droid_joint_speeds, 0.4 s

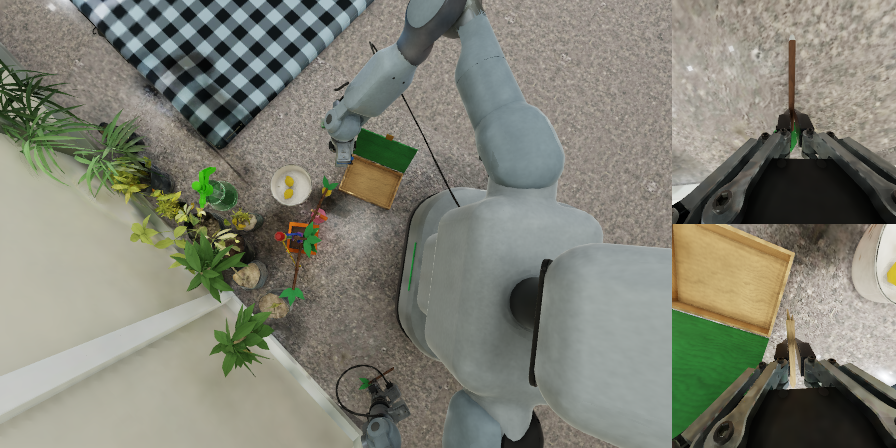R joints 5 26 -88 93 5 -20 -38, 323 -372 108, 0 -1 -100, 99 15 0, 10. L joints 55 -6 54 -97 48 -6 14, 78 444 57, -2 -11 -99, -63 78 -7, 7. Camera 286 -44 1251, 2 -6 -100, -99 -15 -1

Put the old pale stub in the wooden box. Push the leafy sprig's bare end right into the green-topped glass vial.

[0.06, -0.11, -0.11, 0.38, -0.32, -0.06, -0.05, 1.00, -0.01, 0.02, -0.03, -0.16, -0.03, 0.10, -0.12, 1.00]
